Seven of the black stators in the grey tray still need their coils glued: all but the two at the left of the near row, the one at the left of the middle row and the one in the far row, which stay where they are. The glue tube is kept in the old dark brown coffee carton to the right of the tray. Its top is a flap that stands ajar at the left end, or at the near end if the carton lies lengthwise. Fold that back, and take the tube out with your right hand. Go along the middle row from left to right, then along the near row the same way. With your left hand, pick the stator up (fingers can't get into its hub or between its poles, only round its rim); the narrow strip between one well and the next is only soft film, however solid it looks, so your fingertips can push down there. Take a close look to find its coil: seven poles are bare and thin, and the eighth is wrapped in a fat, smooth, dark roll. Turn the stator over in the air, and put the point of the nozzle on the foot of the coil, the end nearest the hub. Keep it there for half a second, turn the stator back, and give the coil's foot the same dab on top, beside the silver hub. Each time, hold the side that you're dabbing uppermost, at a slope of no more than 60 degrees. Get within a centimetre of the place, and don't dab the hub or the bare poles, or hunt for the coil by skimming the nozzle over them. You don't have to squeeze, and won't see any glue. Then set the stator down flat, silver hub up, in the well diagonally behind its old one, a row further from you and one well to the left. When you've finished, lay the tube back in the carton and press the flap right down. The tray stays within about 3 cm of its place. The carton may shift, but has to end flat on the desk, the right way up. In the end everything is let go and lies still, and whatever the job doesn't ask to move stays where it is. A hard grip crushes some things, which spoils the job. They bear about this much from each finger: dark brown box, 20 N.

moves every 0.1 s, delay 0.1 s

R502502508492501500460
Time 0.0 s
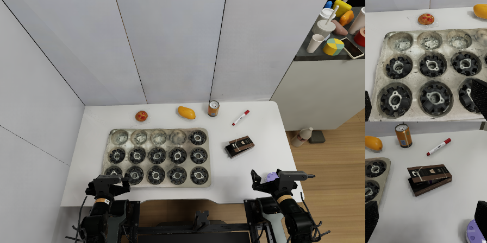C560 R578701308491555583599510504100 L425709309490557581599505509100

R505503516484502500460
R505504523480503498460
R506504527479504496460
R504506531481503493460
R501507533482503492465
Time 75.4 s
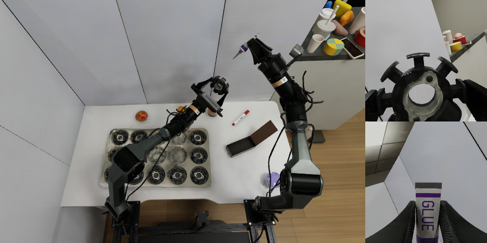C560 R553604381438452562543546578023 L539663390567476571574529440083

L499437487529497487490
L497438484529496487490
L494441482529496486490
L492443480528496486490
L489446478527495486490
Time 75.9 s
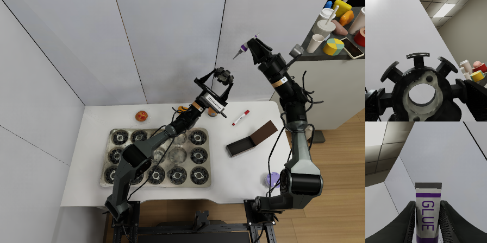C560 R553604381438452562543546578023 L541649388560447560580539455083

L487448476527494486490
L487454476524494487490
L486459477521495487490
L488465480516496489490
L489470482512497491490
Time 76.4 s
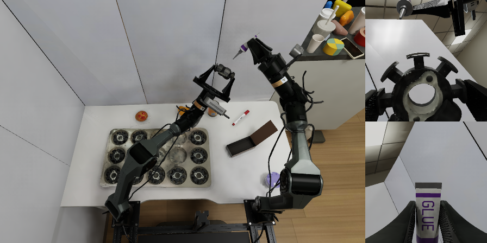C560 R553604381438452562543546578023 L539639383550427546587541471083

L491474485509499493490
L492477488506500494490
L492478489505500495490
L492479490504500495490
L492479490504500495490
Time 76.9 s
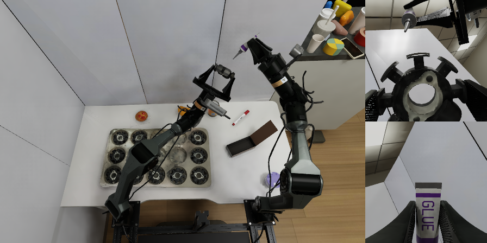C560 R553604381438452562543546578023 L538638382548424544588540474083

L493479490504500495490
L493481491503500496490
L495485493502500497490
L496490496
L497494499
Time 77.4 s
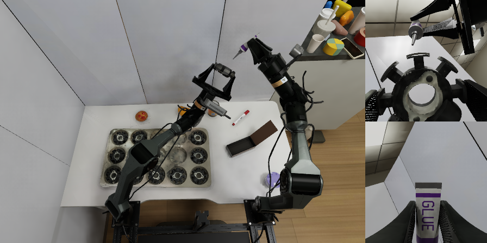C560 R553604381438452562543546578023 L537633379546421541589538475083

L498498501
hold
hold
hold
R501507505
R501515511
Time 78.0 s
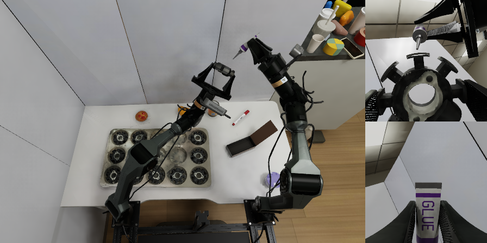C560 R553604381438452562543546578023 L537633379545421541589538475083

R502521515
R503524519
R503525519
R503523516
R503517511
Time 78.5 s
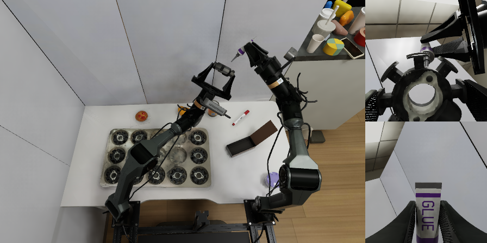C560 R553614387438453562544545578023 L537633379545421541589538475083

R501514505
R499512501
R498511500
R499506499
R498503496
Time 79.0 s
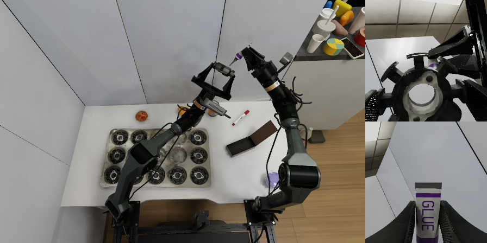C560 R553619388438453563544546577023 L537633379545421541589538475083

R497502494
R498500494
R498500494
R497501494
R497500495
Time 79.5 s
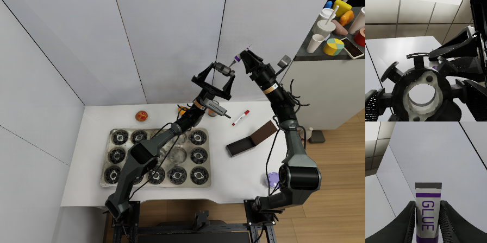C560 R552620387439453563544546577023 L537633379545421541589538475083

R497500496
R497500496
R496500496
R496500497
R496500497
R496500497
R496500497
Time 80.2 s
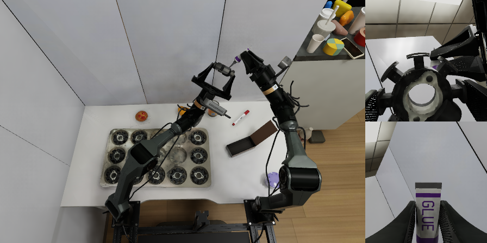C560 R553620387440452564545546577023 L537633379545421541589538475083

R496500497
R496500497
R497500497
R497500497
R497499498
R497499498
R497499498
R497499498
R497499498
R497499498
R497499498
R500488499506501498490 L499500502496499503490
R503478500512504495490 L498500505492499505490
R500475499515506492490 L495502508486499509490
